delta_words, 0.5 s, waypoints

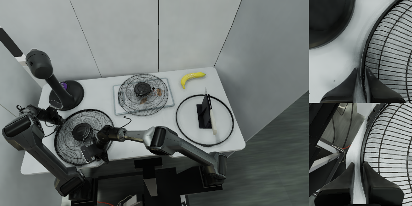R -312 916 248, -38 90 -23, -58 -3 81, 13. L -555 913 461, 14 95 28, 87 1 -50, 12. Camera 940, -2 85 53, 100 2 0

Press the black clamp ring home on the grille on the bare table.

R up 10 tipaway 0 open 3 L up 10 near 1 tipaway 0 open 4
